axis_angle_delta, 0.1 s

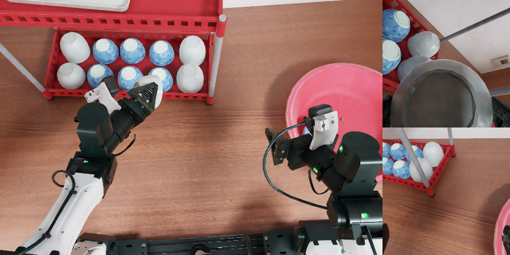R 247 -195 239, 82 32 -48, 28 -95 -17, 96. L 366 127 202, 81 -50 -30, -2 -55 84, 77. Camera 33 38 899, 33 -2 -95, -6 -100 0

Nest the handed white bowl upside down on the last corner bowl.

right position: -0.1 -2.2 1.3; rotation: -0.91 0.12 -0.41 12.6; gripper: 9.7
left position: 4.5 7.4 -2.9; rotation: 0.83 0.15 0.53 20.6; gripper: 3.6
